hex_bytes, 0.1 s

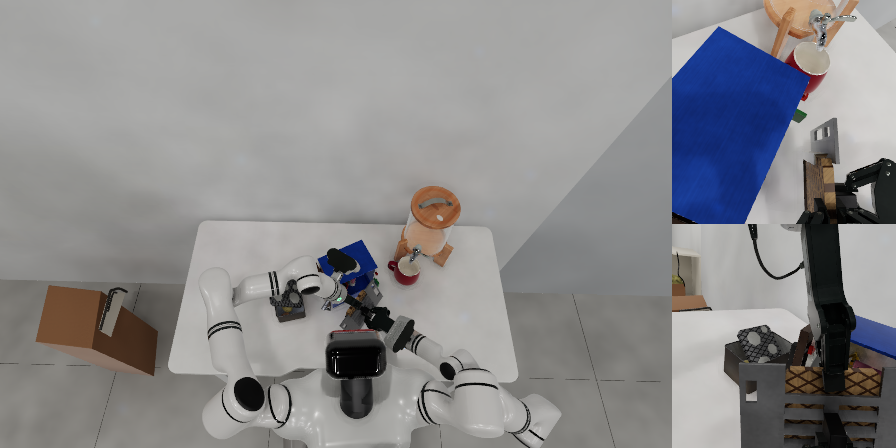R 98 1258 397, -63 51 58, 59 -18 79, 14. L 60 1210 415, 40 91 11, 75 -26 -61, 10. Camera 1396, 0 87 50, 100 0 0

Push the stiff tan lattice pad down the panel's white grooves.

7FC7FC800800800800FFF80A7FC8028008008008C4
